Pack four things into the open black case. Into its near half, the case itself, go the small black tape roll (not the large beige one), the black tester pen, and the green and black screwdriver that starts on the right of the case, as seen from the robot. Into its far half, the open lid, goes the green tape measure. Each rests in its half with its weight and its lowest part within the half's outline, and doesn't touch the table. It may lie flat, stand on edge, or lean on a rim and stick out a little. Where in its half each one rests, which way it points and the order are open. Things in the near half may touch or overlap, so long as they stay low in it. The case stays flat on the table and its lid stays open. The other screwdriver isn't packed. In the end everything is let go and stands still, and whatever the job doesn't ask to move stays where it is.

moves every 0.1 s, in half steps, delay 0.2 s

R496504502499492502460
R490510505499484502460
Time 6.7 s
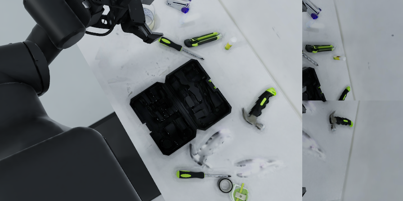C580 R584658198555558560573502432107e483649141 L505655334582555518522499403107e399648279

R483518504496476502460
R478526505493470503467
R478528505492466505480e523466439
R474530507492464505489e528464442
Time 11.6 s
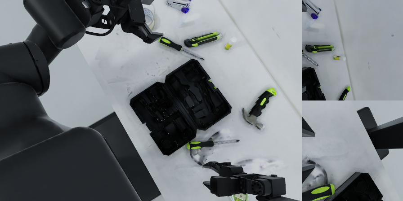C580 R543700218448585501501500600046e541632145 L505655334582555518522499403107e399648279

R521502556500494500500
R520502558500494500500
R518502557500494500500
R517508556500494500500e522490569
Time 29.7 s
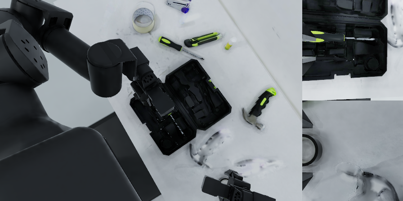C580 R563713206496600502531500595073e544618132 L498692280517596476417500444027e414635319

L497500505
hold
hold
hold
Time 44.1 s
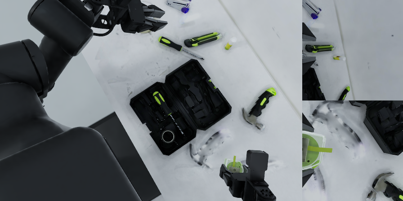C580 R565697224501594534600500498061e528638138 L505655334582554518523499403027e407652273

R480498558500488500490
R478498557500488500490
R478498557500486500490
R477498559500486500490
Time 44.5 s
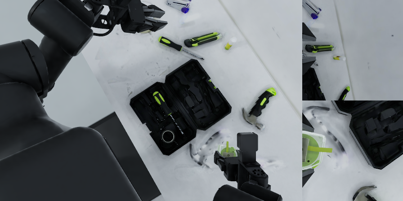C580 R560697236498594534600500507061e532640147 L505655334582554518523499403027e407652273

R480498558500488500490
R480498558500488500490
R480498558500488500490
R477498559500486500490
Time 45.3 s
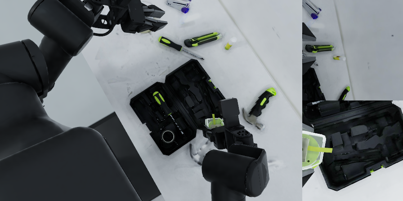C580 R551697259492594533597499524061e538641167 L505655334582554518523499403027e407652273

R480500558500486500490
R481504556500488500490
R479512555500488500490
R479516551500488500490
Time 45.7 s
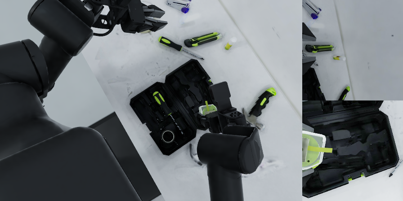C580 R546697271489594533594500533061e539640177 L505655334582554518523499403027e407652273

R488512530500494500490
R494518520500496500490
R496526517
R492526516500496500490
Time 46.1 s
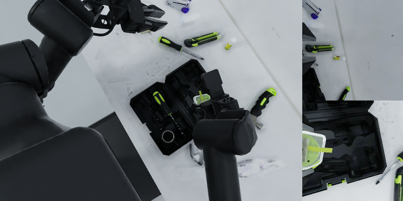C580 R543700279487594532592499539061e538640185 L505655334582554518523499403027e407652273

R494518510
R495518504
R497518501
R497516501
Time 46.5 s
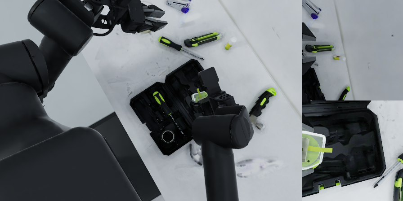C580 R542704282486594532591499541061e536641187 L505655334582554518523499403027e407652273

R500514500
R499510502
R500510500
R500508500e505494503
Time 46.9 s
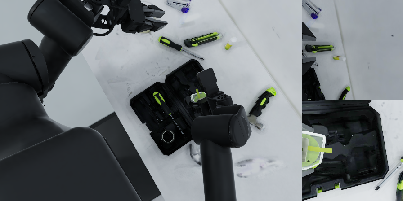C580 R542707282486594532591499542061e535641188 L505655334582554518523499403027e407652273

R500510500e508494503
R504506498
hold
hold
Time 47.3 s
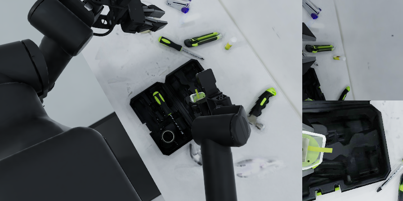C580 R542709282486594532591499541061e536641188 L505655334582554518523499403027e407652273

hold
hold
R500500500500500500514
R500500500500500500512
R500490500500500500510
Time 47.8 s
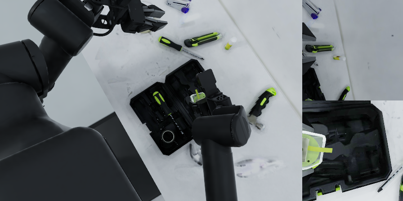C580 R542709282486594532591499541061e536641188 L505655334582554518523499403027e407652273

R500482500
R500464500
R499452497
R509436487
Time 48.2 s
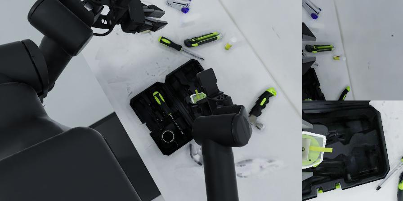C580 R542707282486594532591499541071e537640187 L505655334582554518523499403027e407652273

R514426474
R520434465503498499500
R521444464504498500500
R522458457503500502500
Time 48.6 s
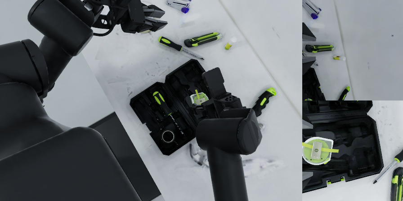C580 R544694278486594532591500542071e542637184 L505655334582554518523499403027e407652273

R521462459
R521466459503502502500
R520466461
R517472466503500502500
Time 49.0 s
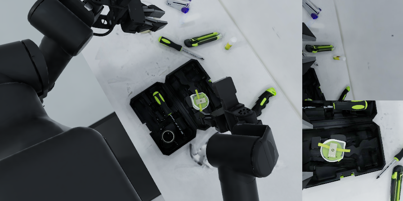C580 R548686270485593534591500542071e547634175 L505655334582554518523499403027e407652273

R511476471
R506488483
R502496494
hold
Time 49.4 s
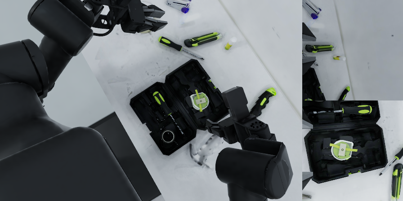C580 R551681263484592535591500542071e548632168 L505655334582554518523499403027e407652273

hold
hold
hold
hold
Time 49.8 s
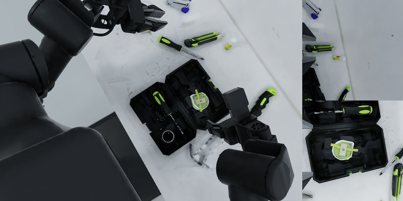C580 R551681263484592535591500542071e549631167 L505655334582554518523499403027e407652273

hold
hold
hold
hold
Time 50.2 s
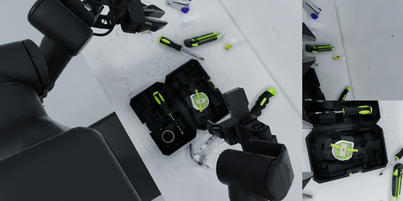C580 R551680263484592535591500542071e549631167 L505655334582554518523499403027e407652273

hold
hold
hold
hold
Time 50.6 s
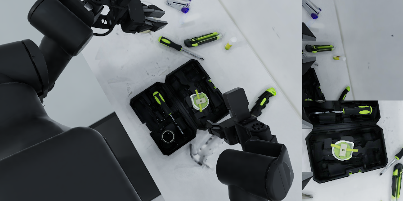C580 R551680263484592535591500542071e549631167 L505655334582554518523499403027e407652273

done
